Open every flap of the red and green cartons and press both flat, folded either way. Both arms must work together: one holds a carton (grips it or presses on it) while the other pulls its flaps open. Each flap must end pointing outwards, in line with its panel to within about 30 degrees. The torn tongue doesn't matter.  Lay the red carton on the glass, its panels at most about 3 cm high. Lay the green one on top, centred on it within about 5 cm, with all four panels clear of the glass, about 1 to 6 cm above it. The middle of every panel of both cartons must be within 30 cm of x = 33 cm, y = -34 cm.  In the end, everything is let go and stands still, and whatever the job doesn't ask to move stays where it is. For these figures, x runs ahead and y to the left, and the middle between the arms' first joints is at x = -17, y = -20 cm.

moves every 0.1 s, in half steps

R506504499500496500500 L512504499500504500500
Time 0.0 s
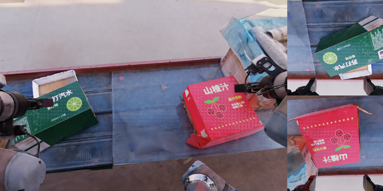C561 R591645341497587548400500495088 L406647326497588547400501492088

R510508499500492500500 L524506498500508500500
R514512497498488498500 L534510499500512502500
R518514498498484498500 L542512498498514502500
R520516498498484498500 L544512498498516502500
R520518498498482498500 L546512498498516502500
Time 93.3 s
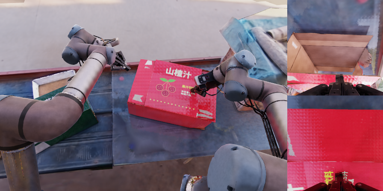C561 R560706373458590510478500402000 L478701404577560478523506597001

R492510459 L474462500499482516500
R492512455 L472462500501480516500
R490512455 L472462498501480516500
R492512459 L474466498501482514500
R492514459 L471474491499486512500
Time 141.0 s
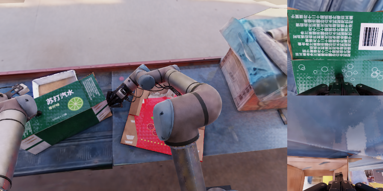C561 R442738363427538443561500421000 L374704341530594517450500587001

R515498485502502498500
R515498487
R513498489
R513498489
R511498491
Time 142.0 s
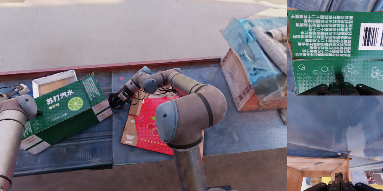C561 R445738359427540445560500420000 L374704341530594517450500587001

R508498495
R508498495
R508498495
R508498495502502500500
R508498495
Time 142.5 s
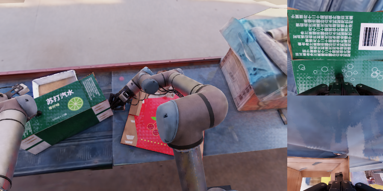C561 R446738358427540445560500420000 L374704341530594517450500587001

R508498495
R507498495
R504496496
R504496498
R502496498
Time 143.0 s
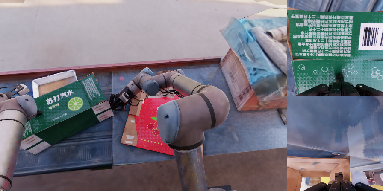C561 R446738358426540446560500420000 L374704341530594517450500587001

hold
hold
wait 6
R509496507 L494490495500500500514
R517490514 L487482489500500500507
R526484518 L481474484500500498507
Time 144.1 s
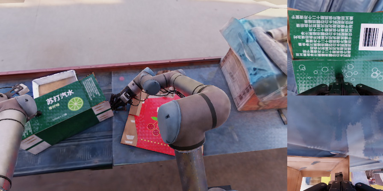C561 R448737358426540446559500419000 L374703340530594517450500587006

R532480523 L474466482500500498507
R534478525 L472462481
R536476525 L472460479
R536476527 L472460479502500498500
R528480523 L477466484
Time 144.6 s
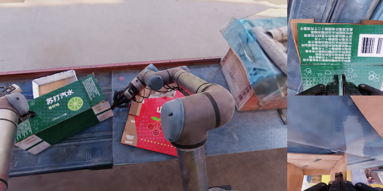C561 R453734362426540446559500419000 L370699337531594517450501587008

R521482516500502496514 L476474480504500496510
R513482507503504494514 L476482476504498496510
R508480503503504492514 L473488469507498495510
R506480499505506490514 L471492465507498493510
R504480496505506488500 L471494463507498493500
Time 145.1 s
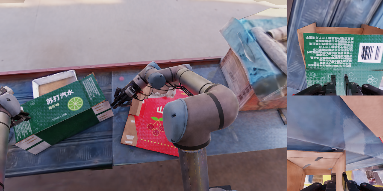C561 R455731363426543448558500418014 L366697333533592519450501586018

R504480496505506488500 L471496461507498493500
R505480494505506488500 L471496461507498493500
R503482494505506490500 L471496461507498493500
R503482494505506490515 L471496459507498491509
R503482494505506490515 L471496459505498490509
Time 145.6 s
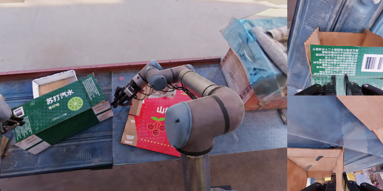C561 R455728363427548451555499416015 L362696327537590522449500586018

R503480494505506490515 L471496459505498490509
R503480494505506488514 L471498461505498492509
R503480492505506488500 L471498461507498493500
R501480492505506488500 L471496463507498493500
R501480492505506488500 L469496461507498493500
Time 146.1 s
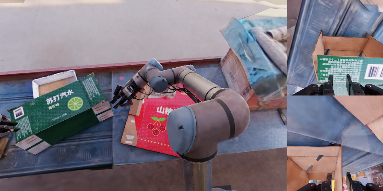C561 R456725362428553455552498414029 L358696321541588525448500585027

R501482494505506490500 L471498461507500491500
R501486494503504492500 L477498470505500492500
R502486496503504492514 L476498472505500492510
R503484494503504490514 L477500470505498492510
R503480494505506490514 L477502468505498492510
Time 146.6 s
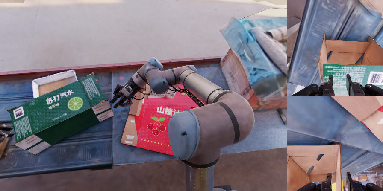C561 R456722361430558458549497413036 L354697316545585527448501585031

R503478494505506488514 L475504464507498493510
R503478494505508488500 L473506464507498491500
R503478494505508488500 L473506462507498491500
R503478494505506488500 L475506464507498491500
R503484494505504490500 L481514470507500491500
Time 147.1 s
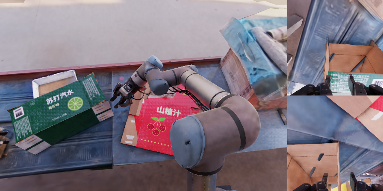C561 R457719361432563462546497411043 L351698310548582530447501585036

R500490496503502494500 L488522475507500491500
R500496496 L494530479505502488500
L500536480505502488500
L502538480505502488500
L504538482505502488500
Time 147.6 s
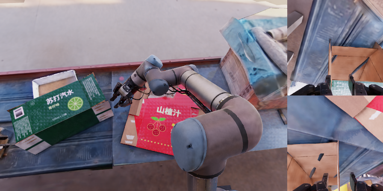C561 R457718360433564464545496411043 L350703307553579531447501585036

L503532486505502490500
L503530488503502492508
L503526490503502492508
L503526492503502492508
L503524492503502494508
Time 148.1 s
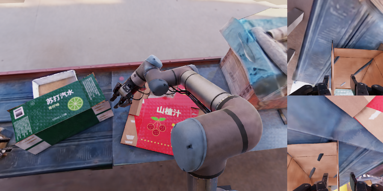C561 R457718360433564463545496411043 L350707305557576532448503586044

L503522492503502494500
L505520494503502494500
L503518494
L502516496
L502514496502500496500
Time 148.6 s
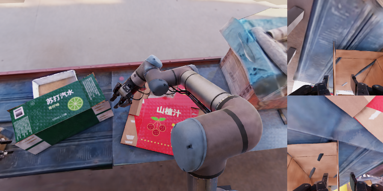C561 R457718360433564463545496411043 L351710304559574532449503586044

L502514496
L502512498
L500510498502500496500
L500510498
L500508498
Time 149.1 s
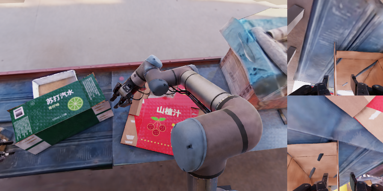C561 R457718360433564463545496411043 L351712303561573533449503586044

L500508498
L500506498
L500506498502500498500
L500506498
L500506498
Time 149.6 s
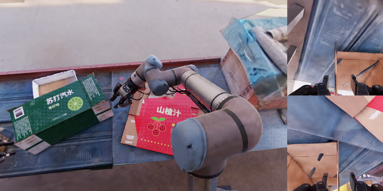C561 R457718360433564463545496411043 L352714303561572533450504586044

L500506498502502498500
L500506498
L500506498
L500506498
L500504500
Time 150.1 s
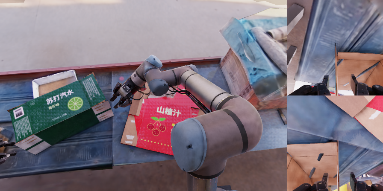C561 R457718360433564463545496411043 L352715303562571533450503587044

hold
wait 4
R492508495 L506506505
R485516493 L512512505500498498500
R477522488 L517518508
R470528481 L521522510
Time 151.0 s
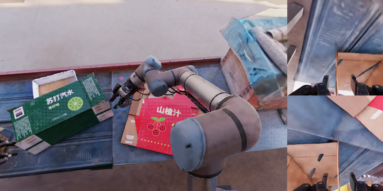C561 R456719360433564464545497411043 L353716303562571533450503586044

R468532481 L523524512
R471528483 L521520510
R472528481 L521522510
R472530481 L523522510
R470530481 L523524510
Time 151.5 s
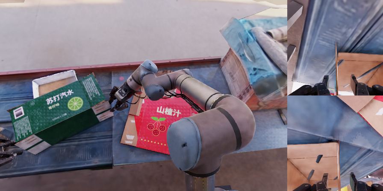C561 R451724357433564464545497411043 L356720305562570534450504586044

R468532481500498500500 L525524512
R466534479 L525526512500498500500
R472528481 L521522510
R479520486 L523524512
R487514491 L527526512
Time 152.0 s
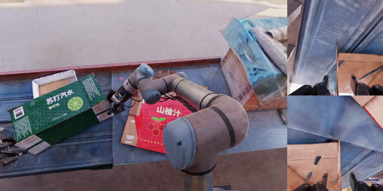C561 R447728355433564463546497411043 L359723306562570534449503586044

R493508493 L529528515
R496504496 L533532515
R496502496500498500460 L525524510498498500460
R498502498500498500460 L517518508498498500460
R498500498500498500460 L510510505500498500460
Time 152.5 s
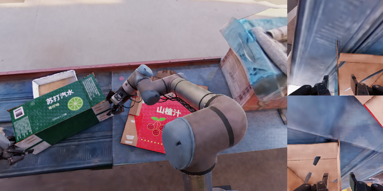C561 R447729354433564463546496411035 L363727308562571534448504586038

R500500500500500500460 L506504503
R500498502500500500474 L504502502500500500469
R500498502500500500490 L502500500500500500484
hold
hold
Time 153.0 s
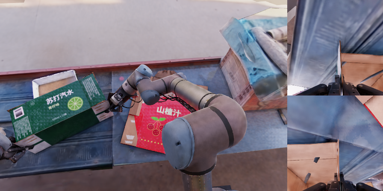C561 R446729354433564462546496411003 L364727308562571535448504585003

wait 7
R500492500 L500490502
R500482500 L500482502
R506454501 L504454502
R510428499 L506432505
R547410494500508500497 L535414515500506500498
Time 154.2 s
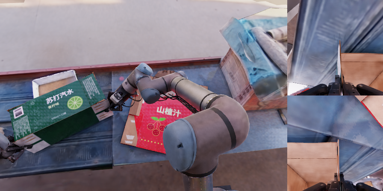C561 R447725354433564462546496411003 L364723308562571534448504586003

R581400489502514500497 L562404524500512500498
R589420488502514500497 L568422526500514500498
R586444485502514500497 L564444524500512500498
R571466486500512500497 L554466521500510500498
R561480489500510500497 L547480518500508500498
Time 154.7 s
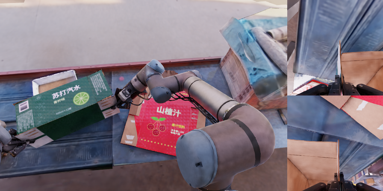C561 R458714353431564467540497409003 L373712312564571531453503588003

R555488491500508500497 L543490516500508500498
R553492491500508500497 L541492516500508500498
R551492492500508500497 L541494516502508500498
R549494492500508500497 L539496513502506500498
R549494492500508500497 L539496515502506500498
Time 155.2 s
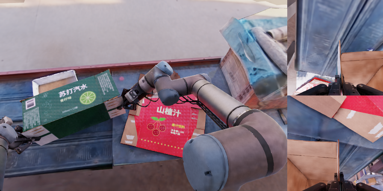C561 R466712352429564470536497407003 L379711314565571528457503590003

R549496492502508500497 L539498515500506500498
R549496492502508500497 L539498515500508500498
R549498492502508500497 L539500515500508500498
R549498492502508500497 L541500516500508500498
R551498492500508500497 L541500516500508500498
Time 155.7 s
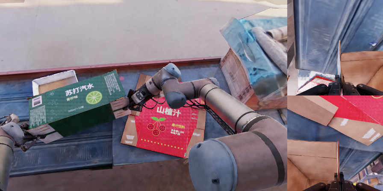C561 R473712351428564473533497406003 L385711316566571526461503592003

R551498492500508500497 L541500518500506500498
R549498492500508500497 L539500515500506500498
R549498492500508500497 L539500517500506500498
R549498492500508500497 L539500517500506500498
R549500492500508500497 L541500518500508500498
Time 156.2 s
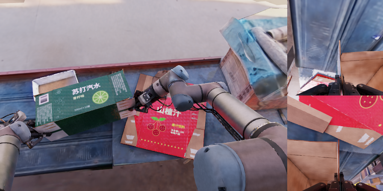C561 R480712350427564476529497404003 L391710319567571524464503593003

R549500492500508500497 L541500518500508500498
R551500492500508500497 L541500518502508500498
R551500492502508500497 L543500518502508500498
R551500492502508500497 L543500518502508500498
R549500492500508500497 L541500518500506500498
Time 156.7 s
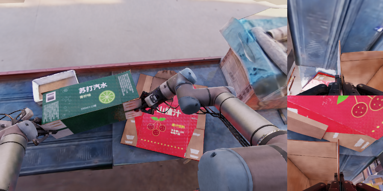C561 R488712349426564480525498403003 L397710322568570521468502595003

R549500492500508500497 L541502518500506500498
R549500492500508500497 L540502520500506500498
R549500494500508498497 L540502520500508500498
R549500494500508498497 L542502520500508500498
R551500494500508498497 L542500520500508500498
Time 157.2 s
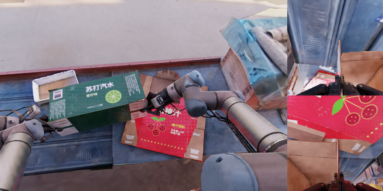C561 R495712348425564483521498402003 L403710324568570519472502596003

R551500494500508500497 L544502520500508500498
R551500492500508500497 L544502522500508500498
R549500492500508500497 L542502520500506500498
R549500494502508500497 L542502522500506500498
R547500494502508500497 L542502522500506500498
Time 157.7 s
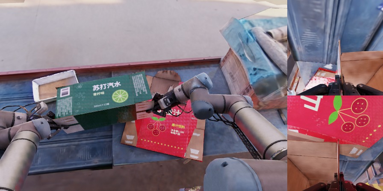C561 R502712347425564486517498401003 L409710328569571516475502597003

R549500494502508500497 L542502522500508500498
R549500494500508500497 L542502522500508500498
R549500494500508500497 L544502522500508500498
R549500494500508500497 L544502524500508500498
R549500494500508500497 L544502524500508500498
